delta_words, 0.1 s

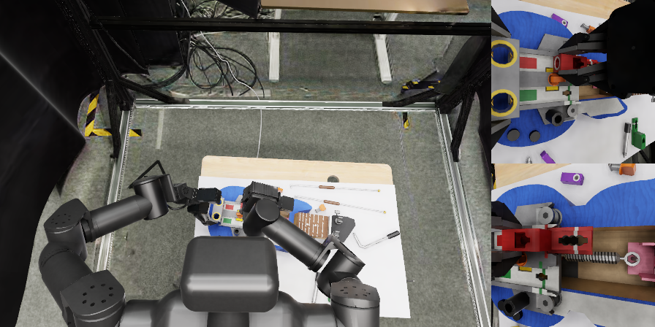R 16 1241 306, -28 96 4, -14 0 -99, 26. L -80 1240 293, 60 79 -9, -14 0 -99, 88. Camera 1364, 2 93 36, 100 -2 0

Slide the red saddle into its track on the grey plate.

R left 19 up 1 away 3 tipaway 0 close 26 L right 2 near 1 tipaway 0 close 41
